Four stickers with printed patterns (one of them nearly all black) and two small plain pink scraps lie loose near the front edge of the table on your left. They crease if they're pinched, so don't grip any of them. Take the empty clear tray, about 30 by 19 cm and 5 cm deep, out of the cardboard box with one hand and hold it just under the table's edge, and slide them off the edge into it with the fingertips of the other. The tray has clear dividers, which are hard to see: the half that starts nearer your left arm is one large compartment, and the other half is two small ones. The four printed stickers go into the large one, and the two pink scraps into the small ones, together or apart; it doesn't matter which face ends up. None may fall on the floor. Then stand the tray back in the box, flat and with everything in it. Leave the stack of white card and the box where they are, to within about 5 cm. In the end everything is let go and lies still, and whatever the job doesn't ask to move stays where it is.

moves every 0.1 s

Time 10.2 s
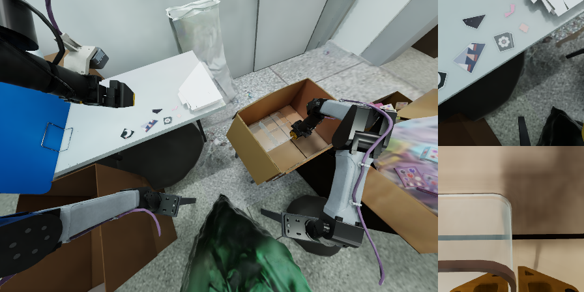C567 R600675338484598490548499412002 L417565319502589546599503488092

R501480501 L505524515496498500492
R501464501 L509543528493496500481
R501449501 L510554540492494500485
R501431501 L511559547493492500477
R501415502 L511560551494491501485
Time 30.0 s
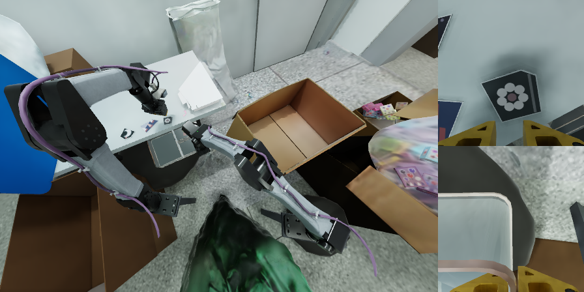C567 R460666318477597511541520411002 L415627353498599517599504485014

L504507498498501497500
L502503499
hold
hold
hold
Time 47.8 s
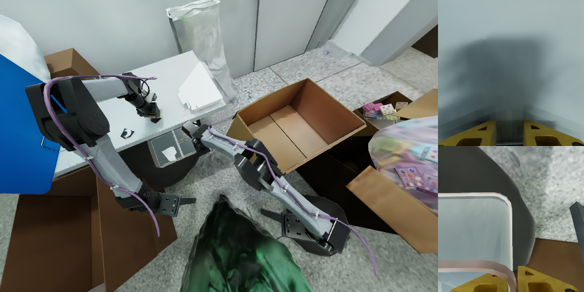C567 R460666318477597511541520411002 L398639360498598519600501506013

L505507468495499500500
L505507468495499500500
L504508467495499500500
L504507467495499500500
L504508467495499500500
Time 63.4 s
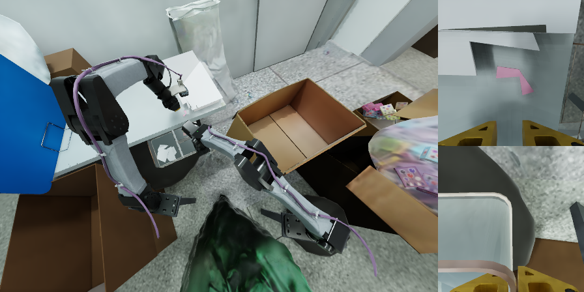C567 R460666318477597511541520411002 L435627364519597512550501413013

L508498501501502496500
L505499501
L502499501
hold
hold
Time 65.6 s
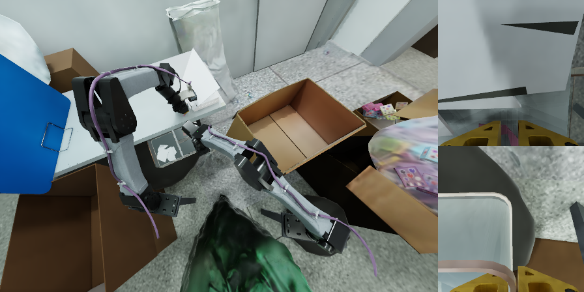C567 R460666318477597511541520411002 L444636366525596512543500410007

L501521502
L501513503
L501512501
L501511499
L501510497
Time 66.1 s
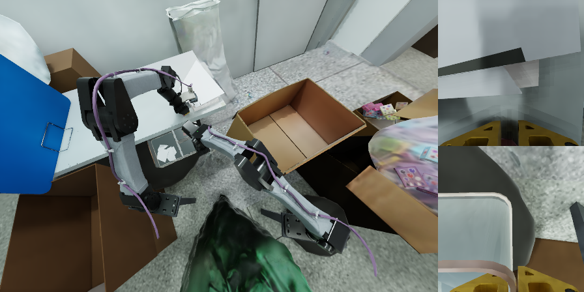C567 R460666318477597511541520411002 L444639367525596514543502410007

L500508497
L500506497
L500506497
L500506497
L499506497
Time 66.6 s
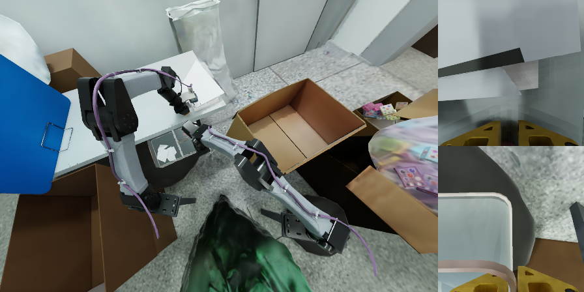C567 R460666318477597511541520411002 L444639367526596514542502409007

L499506497
L499506497
L499506497
L499506497
L499506497
L499506497
L497508497
L496510497
L493511496
L491512496
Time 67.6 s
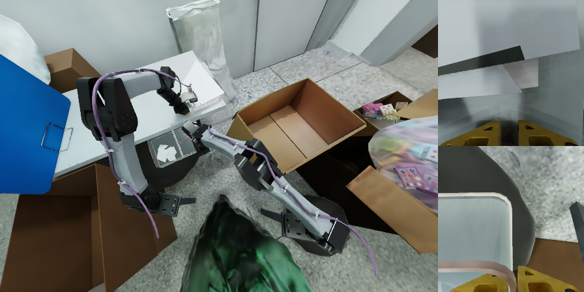C567 R460666318477597511541520411002 L444639367528595514542501409007

L489512495498500502500
L488512494498500503500
L485512493497500505500
L482511492497499506500
L479511491496499508500
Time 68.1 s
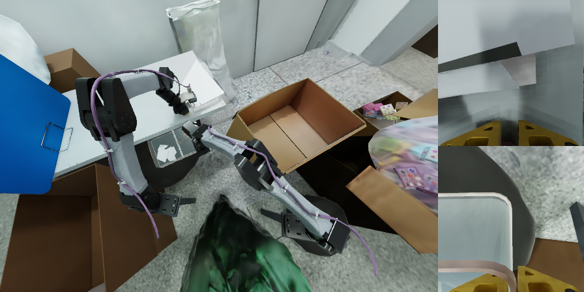C567 R460666318477597511541520411002 L444639367531594514540501408007

L476511490495498509500
L473511489495498510500
L470511489495497511500
L468511488494489511500
L465511488493481512500
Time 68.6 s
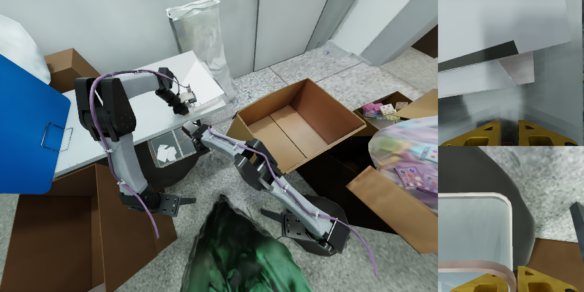C567 R460666318477597511541520411002 L444639367532593515540501408007

L462511487491468513500
L459511486490458513500
L457511485488451514500
L456511483487448514500
L457511481486446514500
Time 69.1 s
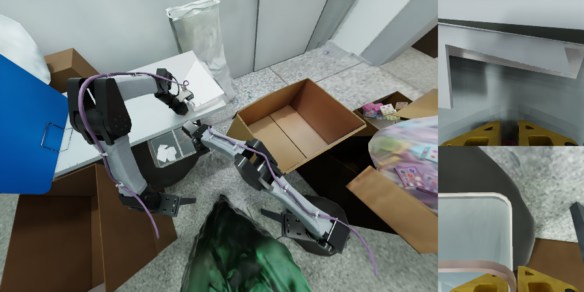C567 R460666318477597511541520411002 L441639367525594522572497431007

L458511479486445513500
L461511476486445513500
L463512474485445512500
L465512471484445512500
L467512468484445511500
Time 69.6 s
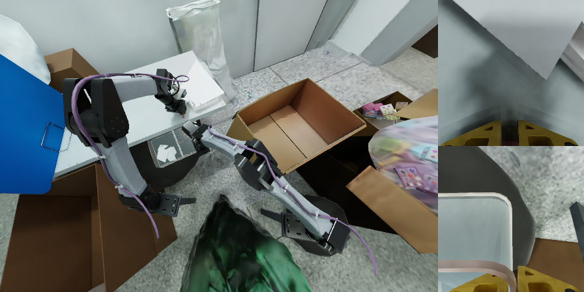C567 R460666318477597511541520411002 L437639366513596525598492481007

L469512465484445510500
L471512461483446510500
L475512460483446509500
L478512457483446508500
L481512455483458508500
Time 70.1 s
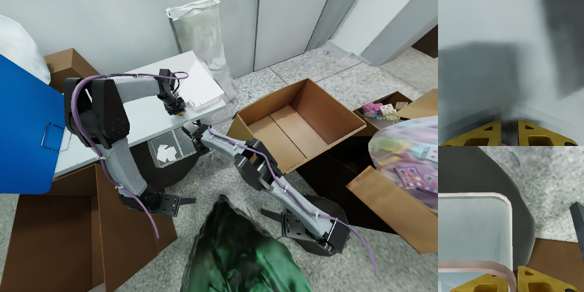C567 R460666318477597511541520411002 L435639365502597526592488536007

L482512452483469508500
L484512450483480509500
L486512449483487509500
L489512450483492509500
L490513450483494508500
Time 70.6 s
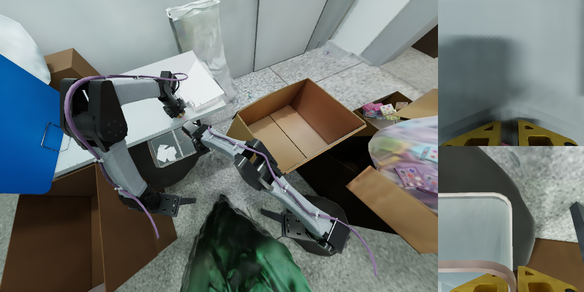C567 R460666318477597511541520411002 L434639361497597525584489553006

L492512451483495507500
L493512451483496507500
L494512451483496507500
L495512450484496507500
L495513450484497506500
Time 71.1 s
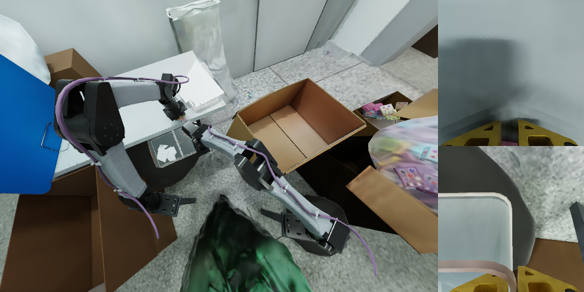C567 R460666318477597511541520411002 L435639357495597524584490554006

L496513451484497506500
L496512452484497506500
L497512452484497505500
L496496453484497505500
L496479455484497505500
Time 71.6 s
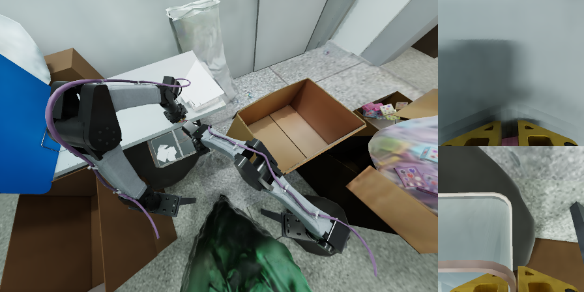C567 R460666318477597511541520411002 L436639352494597522584493554006

L492462455484497504506
L488444459488497504506
L475425466495497503538
L465411472501497502535
L455411469502497502540
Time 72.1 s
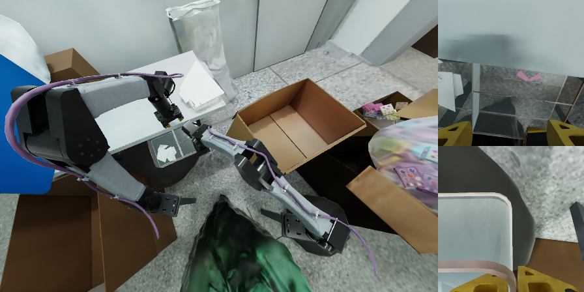C567 R460666318477597511541520411002 L430625339493599509583500556051

L450418465500498502532
L458434465498500503537
L468445468498502503521
L481460476499502503509
L489468483500502502500
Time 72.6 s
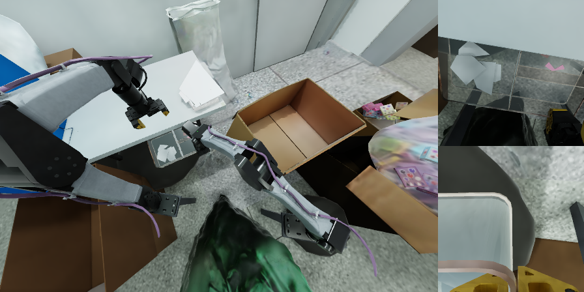C567 R460666318477597511541520411002 L418610331493600507582502557092

L493473489
L494473492502500503500
L493473494503500503500
L493473495504499503500
L494477495504499503500
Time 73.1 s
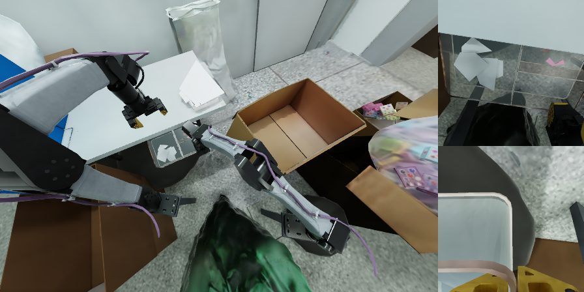C567 R460666318477597511541520411002 L418606330494599508583501556092

L495485494502499502500
L496494496
L496501498
L497502500
L498502502
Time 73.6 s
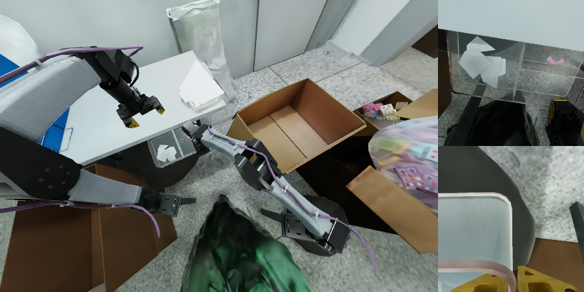C567 R460666318477597511541520411002 L417603328493599509583501556092

L498502502
L499502502
L500502502
L500502502
L500502502
L500502502
L500502502
L500502502
L500502502
L500502502
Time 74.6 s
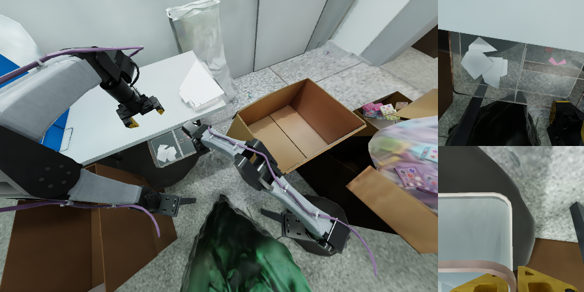C567 R460666318477597511541520411002 L416603328492599508583502556092

L500501502
hold
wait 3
R508501490
R517502480500499500499
R525499471
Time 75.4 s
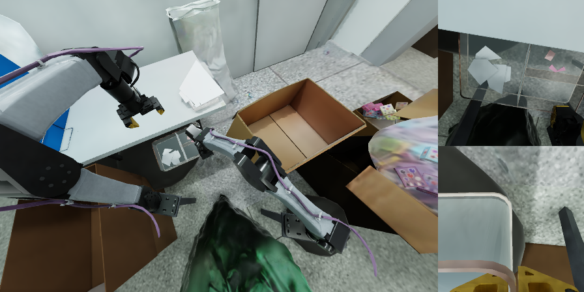C567 R468671312483598507542513410002 L416603328492599508583502556092

R518487474504498504499
R509470482507497508499
R506460486508497510499
R510443493507498509499
R517431496506498507499
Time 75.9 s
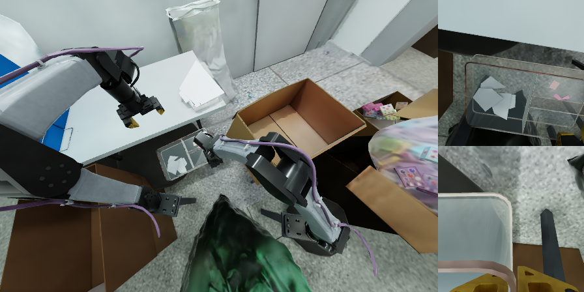C567 R478662301481598507543515411002 L416603328492599508583502556092

R521423499505498506499
R527421498503498504499
R536425496
R544432492498499497499
R553441489497498496499
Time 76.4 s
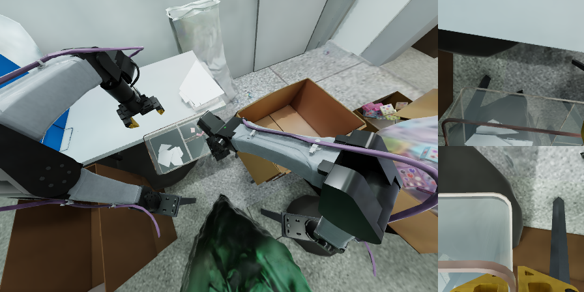C567 R486629303473595515542526413002 L416603328492599508583502556092

R559446488496498495499
R569456493495498495499
R576463498494499495499
R582478502493499495499
R584489503493499495499
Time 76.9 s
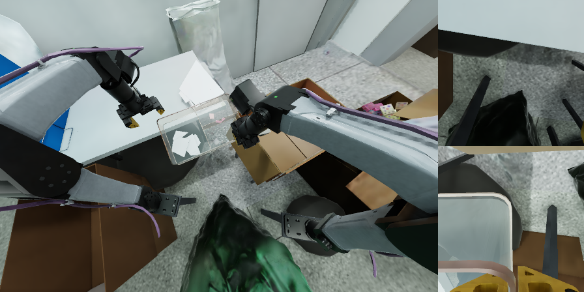C567 R512611307476596515538524411002 L416603328492599508583502556092

R583498504493497496499
R580501504493496497499
R578501506494495499499
R576501506495495500499
R574500505495495500499
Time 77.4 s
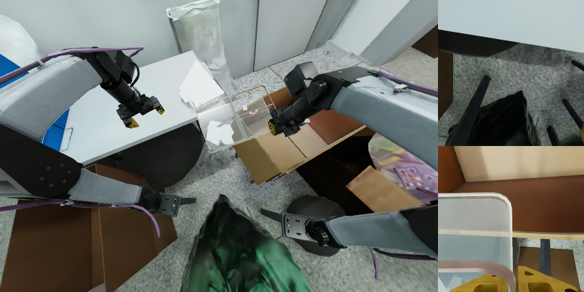C567 R547610315480597513533520408002 L416603328492599508583502556092

R572499505495494500499
R570498508495494501499
R569499513495494502499
R570504514494495502499
R569507511492495503499
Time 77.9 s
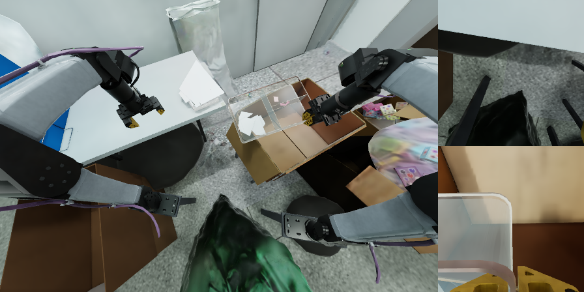C567 R580608323483598514531519407002 L416603328492599508583502556092

R567510510491495503499
R565512511492495504499
R551530512490492503499
R537547512487488503499
R517564511485485502499
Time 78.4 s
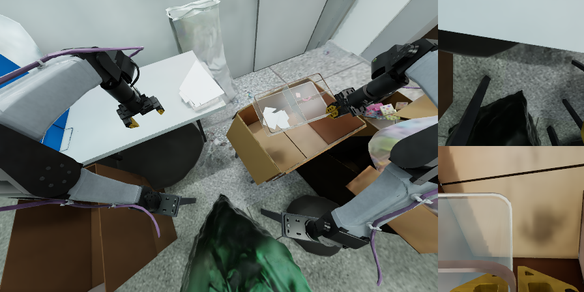C567 R607616334485598511533516407002 L416603328492599508583502556092

R505573510484484501499
R499575508485484500499
R499573512487484499499
R498573509489487499499
R498574504491490499499
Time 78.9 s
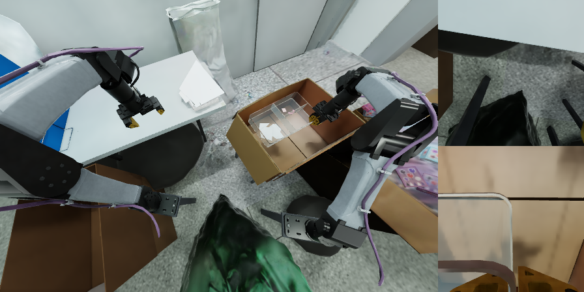C567 R608643341485599497548504412002 L416603328492599508583502556092

R498574495492493500499
R499574495494495500499
R498568493495497500499
R496564490494497501499
R495554487494498502499
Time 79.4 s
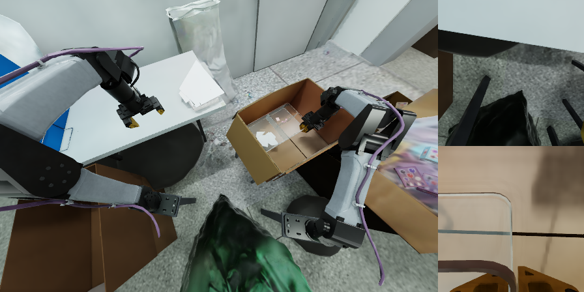C567 R609664343487599495550503414002 L416603328492599508583502556092

R495544487494498502499
R494538486494498502499
R494537485493498502499
R493533483493498502499
R493529481492498502499
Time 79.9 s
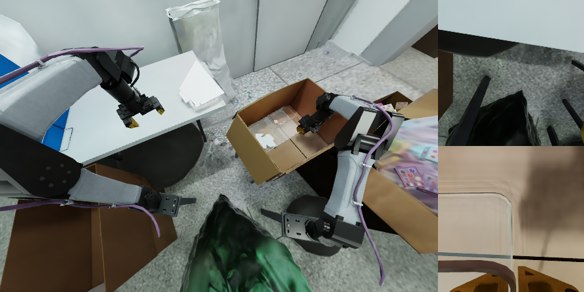C567 R609671344487599497550504414002 L416603328492599508583502556092

R493523481492498502499
R493521482492498502499
R493521482492498502499
R493521482492498502499
R493520482492498502499
R494517484493498502499
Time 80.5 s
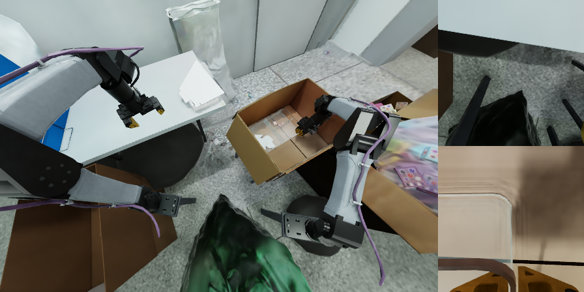C567 R608674343485599495550503414002 L416603328492599508583502556092

R496511487494498501499
R498505491496498500499
R499503492497498500499
R499503492497498500499
R499503492497498500499
R499503492497498500499
R499503492497498500499
R499503492497498500499
R499503492497498500499
R499503492497498500499
R499503492497498500499
R499503492497498500499
R499503492497498500534
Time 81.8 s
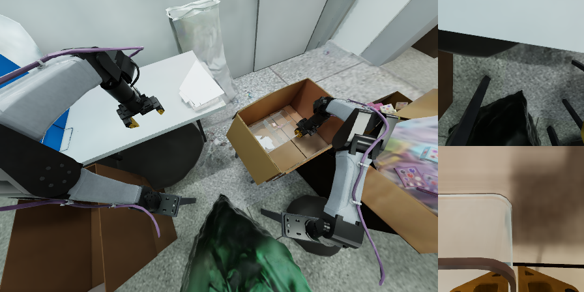C567 R608676342485599493551502414007 L416603328492599508583502556092

R499503492497498500534
R499501493497499499522
R501497497
R502481500
R502468500
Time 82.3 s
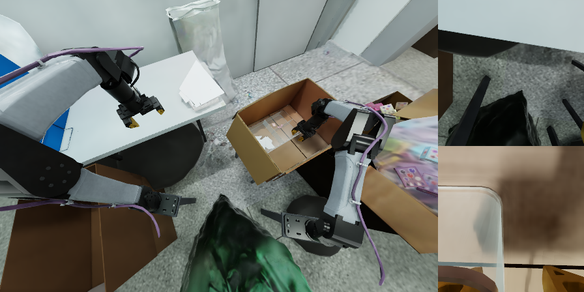C567 R607677339485598490553499415034 L416603328492599508583502556092

R502452501
R503437504503501497500
R504412508506501494500
R505393512510501491500
R500384511511502489500
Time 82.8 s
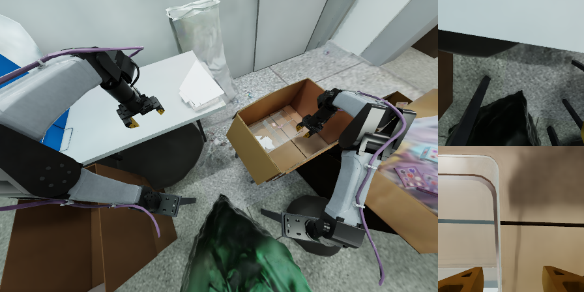C567 R607659339488599490554498416034 L416603328492599508583502556092

R494387504510502488500
R481396495511499486519
R471405489512495484519
R461411486515492482527
R458411492519491481517
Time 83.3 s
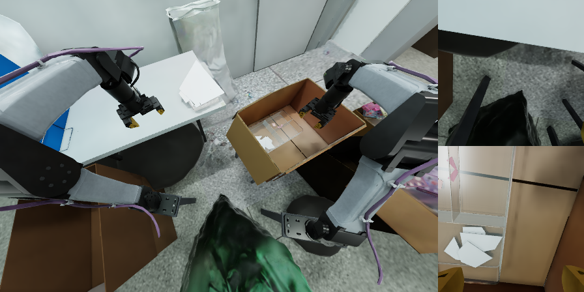C567 R594627335505600499564496423065 L416603328492599508583502556092

R460414496522492480525
R463416501524493481516
R473429502522496484516
R482440503520498487508
R495457503515502491505
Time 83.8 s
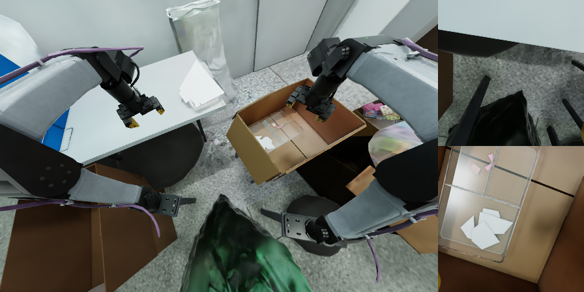C567 R576605332522596517576495435092 L416603328492599508583502556092

R505469504512504494500
R509475505511506497500
R508476505511505498500
R506476505510505499500
R506475505511505500500
